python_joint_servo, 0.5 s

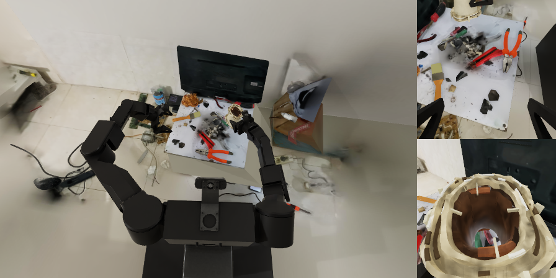R joints -32 15 16 -66 -23 27 25, 621 -131 122, 78 54 -33, 57 -82 0, 71. L joints 74 -42 -79 55 58 -72 -19, 526 215 206, 7 -74 -67, -100 -9 0, 99. Camera -149 3 1249, 49 1 -87, 3 -100 1
right.servo_j([-0.555, 0.256, 0.274, -1.160, -0.404, 0.464, 0.432])
right.gripper.move(0.071)
left.servo_j([1.286, -0.740, -1.379, 0.954, 1.017, -1.255, -0.334])
left.gripper.move(0.099)

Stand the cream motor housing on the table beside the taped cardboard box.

right.servo_j([-0.639, 0.216, 0.255, -0.995, -0.334, 0.348, 0.354])
right.gripper.move(0.031)
left.servo_j([1.287, -0.740, -1.386, 0.953, 1.014, -1.255, -0.321])
left.gripper.move(0.100)
